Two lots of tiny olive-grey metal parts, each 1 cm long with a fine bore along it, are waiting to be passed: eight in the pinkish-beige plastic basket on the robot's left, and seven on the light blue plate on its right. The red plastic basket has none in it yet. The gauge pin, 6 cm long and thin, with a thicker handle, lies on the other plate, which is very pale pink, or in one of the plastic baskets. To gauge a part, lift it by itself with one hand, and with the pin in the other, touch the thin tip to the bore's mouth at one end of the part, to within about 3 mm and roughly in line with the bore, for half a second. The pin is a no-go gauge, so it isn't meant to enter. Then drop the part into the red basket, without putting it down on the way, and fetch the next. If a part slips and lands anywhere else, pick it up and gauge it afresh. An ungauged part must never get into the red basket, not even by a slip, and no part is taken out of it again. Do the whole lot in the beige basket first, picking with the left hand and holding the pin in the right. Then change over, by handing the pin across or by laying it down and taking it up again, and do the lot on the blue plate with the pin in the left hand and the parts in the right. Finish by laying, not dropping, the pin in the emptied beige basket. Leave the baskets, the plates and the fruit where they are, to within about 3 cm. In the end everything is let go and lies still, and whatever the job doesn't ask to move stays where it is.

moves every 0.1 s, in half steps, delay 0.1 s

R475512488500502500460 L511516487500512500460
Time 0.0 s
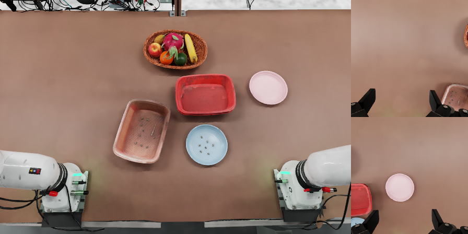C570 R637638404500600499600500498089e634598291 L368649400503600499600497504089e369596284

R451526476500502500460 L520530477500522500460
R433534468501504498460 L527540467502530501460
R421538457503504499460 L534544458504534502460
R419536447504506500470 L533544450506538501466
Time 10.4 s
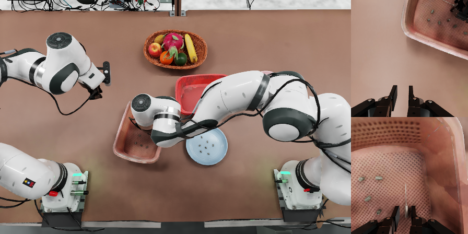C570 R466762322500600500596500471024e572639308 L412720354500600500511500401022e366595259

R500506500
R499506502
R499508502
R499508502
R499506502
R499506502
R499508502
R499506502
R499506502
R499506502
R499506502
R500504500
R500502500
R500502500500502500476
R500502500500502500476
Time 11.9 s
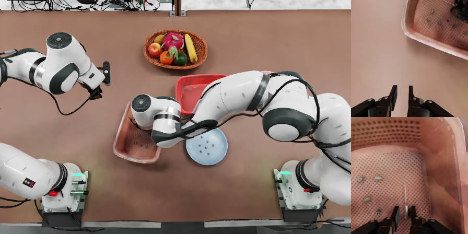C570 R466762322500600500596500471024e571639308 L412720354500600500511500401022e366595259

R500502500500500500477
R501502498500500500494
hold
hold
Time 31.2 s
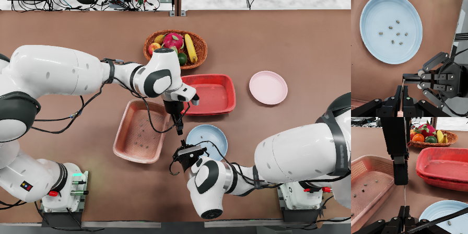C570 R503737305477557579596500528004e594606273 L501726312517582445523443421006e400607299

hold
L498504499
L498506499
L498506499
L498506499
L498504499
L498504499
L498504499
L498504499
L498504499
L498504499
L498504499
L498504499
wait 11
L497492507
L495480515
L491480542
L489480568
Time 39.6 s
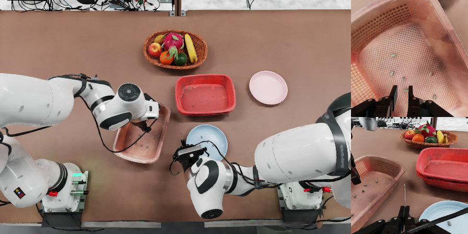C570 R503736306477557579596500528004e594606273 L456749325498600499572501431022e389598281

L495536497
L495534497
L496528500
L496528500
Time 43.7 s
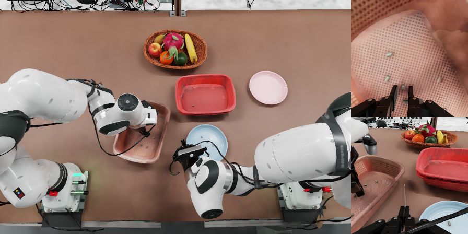C570 R503736306477557579596500528004e594606273 L454762324500600500573500431022e397602289

hold
hold
L498500499498500499479
L498500499498500499479
L498500499498500499479
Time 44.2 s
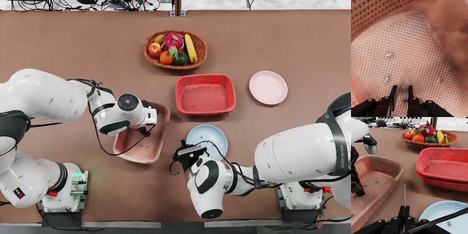C570 R503736306477557579596500528004e594606273 L454762324500600500573500431014e397602290

L498500499498500499494
L498500499498500499495
L498500499498500499495
hold
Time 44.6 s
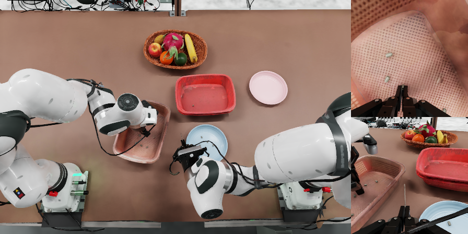C570 R503736306477557579596500528004e594606273 L454762324500600500573500432005e397602290

hold
hold
hold
L499458497496506500495
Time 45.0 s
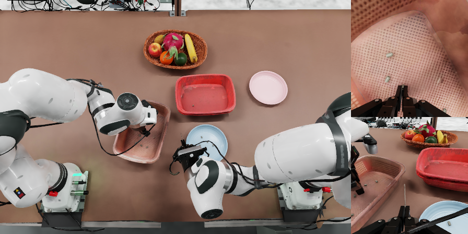C570 R503736306477557579596500528004e594606273 L454762324500600500573500432005e397602289

L499416497490510497495
L505378498482520496495
L508348502478526491495
L523350498475530488495
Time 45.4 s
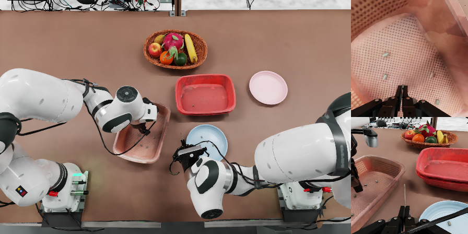C570 R503736306477557579596500528004e594606273 L455755324502600491569492428005e393600286

L539366492473530487495
L556400485475526488495
L568428484477524489495
L574450485477522489495
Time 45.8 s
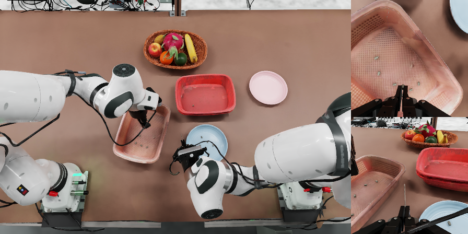C570 R503736306477557579596500528004e594606273 L462737323507597478556478421005e386597279

L580460486477520489495
L585468486476520490495
L588472487478520491495
L591472486477520489495
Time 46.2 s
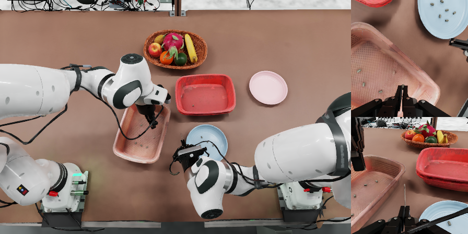C570 R503736306477557579596500528004e594606273 L473730320511594467546466418005e388598282

L591470486477520489495
L590470488477518489495
L585470490478518490495
L563476495484512492495
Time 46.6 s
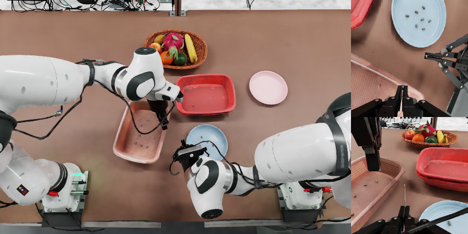C570 R503736306477557579596500528004e594606273 L485726318514589456535454418005e394601288

L554482493486512493495
L546484493486510493495
L542484491487510494495
L537484493487510496495
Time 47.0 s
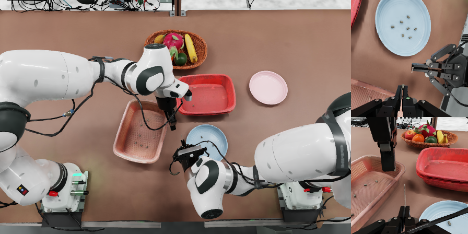C570 R503736306477557579596500528004e594606273 L494724316517585450527447420005e398604292

L526488497490508497495
L518496495494504499495
L510502494
L507506490
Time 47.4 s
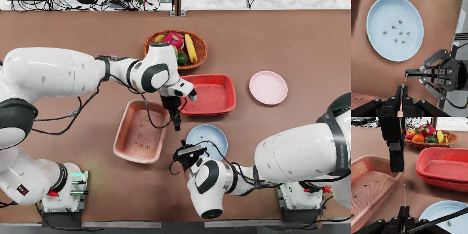C570 R503736306477557579596500528004e594606273 L498723315517582446523443421005e400605295

L507508490
L509510491
L508512493
L508508497
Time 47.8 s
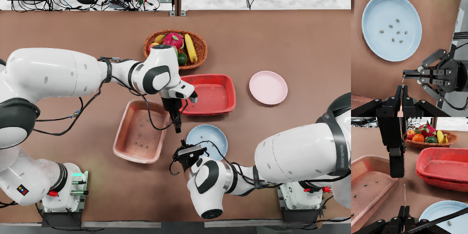C570 R503736306477557579596500528004e594606273 L499724313517582445523442422005e401606295

L506506501
L505504503
L505502504
L505502504
L505502504
L505502504
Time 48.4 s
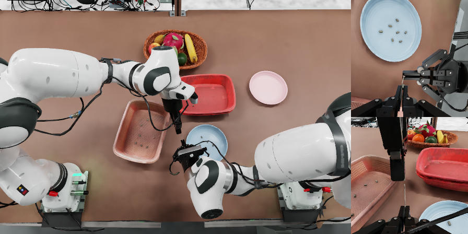C570 R503736306477557579596500528004e594606273 L499725313517582444523442422005e401606296

L504500502
hold
hold
hold
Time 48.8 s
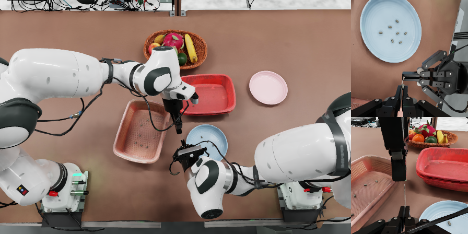C570 R503736306477557579596500528004e594606273 L500725313517582445522442421005e401606296

L498502504
L498502504
hold
hold
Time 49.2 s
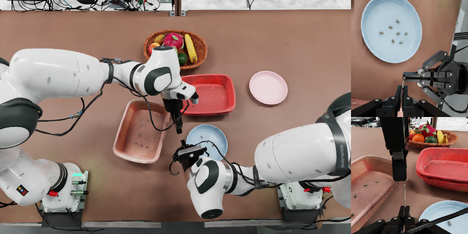C570 R503736306477557579596500528004e594606273 L500725313517582445523442421005e402606296

hold
hold
hold
hold
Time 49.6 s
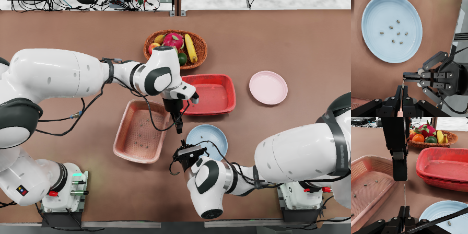C570 R503736306477557579596500528004e594606273 L500725313517582445524442422005e402606296

L497502501
L498504499
L498506499
L499506497
L499506497
L499506497
L498506499
L498504499
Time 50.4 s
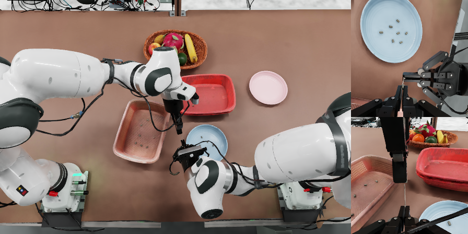C570 R503736306477557579596500528004e594606273 L500726313516582445524442422005e402607296

L498504499
L500504500
L500504500
L498504499
L498504499
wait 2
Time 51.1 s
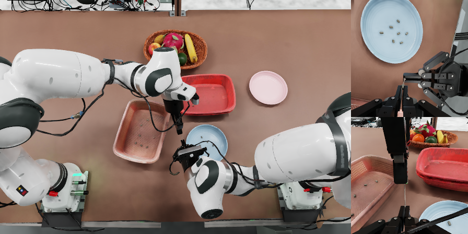C570 R503736306477557579596500528004e594606273 L500726313516582445523443422005e402607296

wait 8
L499500497
L500502496
L500502496
hold
hold
hold
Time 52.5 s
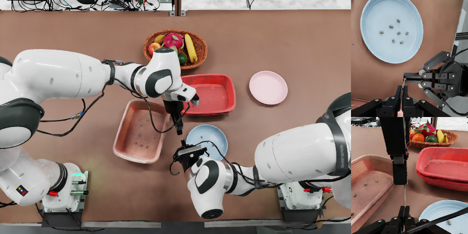C570 R503737305477558578596500528004e594606273 L500727312516582445523443421005e402607296

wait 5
L496498498
L496496500
L494496499
L494496499
L494498499
L495498497
L495500497
L495500497
L495500497
L495500497
L495500497
L495500497
L495500497
L495500497
L497502496
L497502496
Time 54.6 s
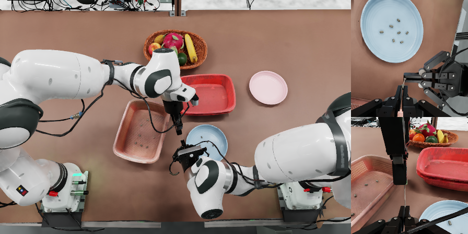C570 R503736305477558578596500528004e594606273 L500726312516582446523443421005e402606296

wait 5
L497490505
L496478513
L492480539
L492482563
R499504493 L495494584
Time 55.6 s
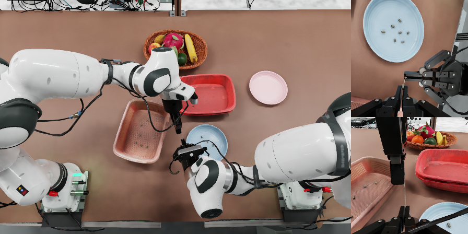C570 R504736307478556579596500527004e594606273 L499726314517582446524443421005e401606296

R499508488 L502506601
R499510488 L518518609502506501495
R499510488 L533528610506508501495
R499510488 L550534607513508504495
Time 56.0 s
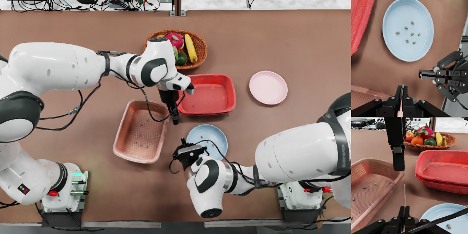C570 R503735307478556580596500527004e594606273 L496726325517583448527445421005e402608299

R499510488 L563534604518508504495
R500510491 L573530602523506507495
R500508496 L580528601525504508495
R503504504503490486496 L582532602529502510495
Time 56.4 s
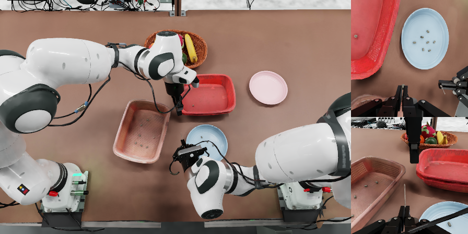C570 R503736306477557579596500528004e594606273 L501731337513588454525452416005e407614305

R506502510506480474496 L582538602531500510495
R508498515511472463496 L576552599533500509495
R507494521512470457496 L571562597533500509495
R509490527513468455496 L559574589533500509495
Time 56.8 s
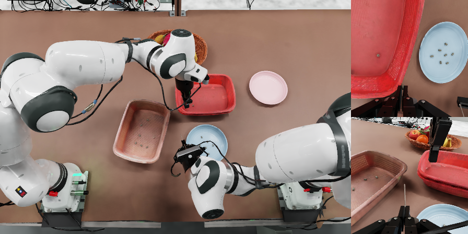C570 R504737306477557579593488536004e594606273 L509735348509594467526466410005e414620308

R508486529513466455496 L551580583531500509495
R511486528512466457496 L541574571528500507495
R511482528512466457496 L536564564525500508495
R513480528514466458496 L528542552518500504495
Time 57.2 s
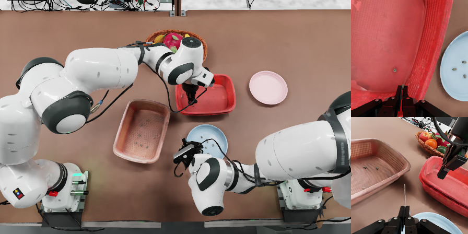C570 R505737308478558578581466548004e594606274 L514746355505598479527479406005e420627309

R513478528515466456496 L524522543513498504495
R513478528515464456496 L520508536510498503517
R511480528515464456496 L516502535508500502517
R511480528513468460496 L503476526510500503517
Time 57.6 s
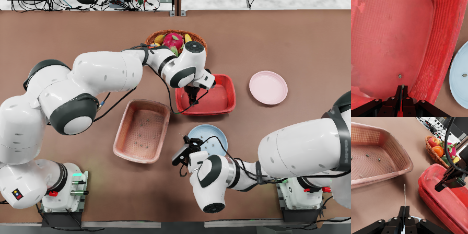C570 R507736310478558579562446557004e596605274 L515749357504598483528482406010e423629309

R510482525511470463496 L489452519512502503506
R509482522510474469496 L480434508510502503500
R508480524509472467496 L456428494510502503500
R510480525511470463496 L430434479509502504500
